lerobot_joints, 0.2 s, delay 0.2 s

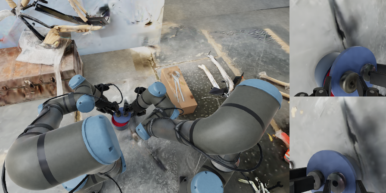R joints -40 -102 -130 -14 110 54, 368 106 94, 1 50 -87, 0 -87 -50, 42. L joints -62 -83 -135 -68 66 31, 367 184 98, 0 -50 -87, -1 -87 50, 42. Camera -101 -17 987, 56 3 -83, 8 -100 1
{"right_j1.pos": -39.6, "right_j2.pos": -102.1, "right_j3.pos": -130.0, "right_j4.pos": -14.1, "right_j5.pos": 110.0, "right_j6.pos": 54.3, "right_grip.pos": 47, "left_j1.pos": -62.4, "left_j2.pos": -82.6, "left_j3.pos": -135.4, "left_j4.pos": -67.7, "left_j5.pos": 65.6, "left_j6.pos": 31.5, "left_grip.pos": 48}

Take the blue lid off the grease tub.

{"right_j1.pos": -42.1, "right_j2.pos": -102.8, "right_j3.pos": -128.3, "right_j4.pos": -15.5, "right_j5.pos": 111.3, "right_j6.pos": 51.6, "right_grip.pos": 47, "left_j1.pos": -65.1, "left_j2.pos": -85.5, "left_j3.pos": -133.4, "left_j4.pos": -65.8, "left_j5.pos": 64.6, "left_j6.pos": 28.7, "left_grip.pos": 47}
